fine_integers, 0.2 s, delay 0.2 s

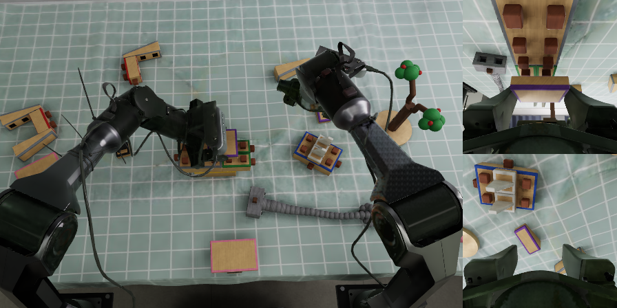R 407 -194 135, 29 -14 -95, 42 91 -1, 56. L 335 0 108, 1 -64 -77, 100 2 0, 63. Camera 3 -12 856, 38 -1 -93, -3 -100 0
40747,-19374,13537,6047,27596,-1116,5636,33475,38,10845,17954,18337,-6546,6288

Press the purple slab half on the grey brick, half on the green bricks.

40756,-19378,13534,6043,27595,-1120,5670,32902,69,10084,18080,18261,-6792,2194
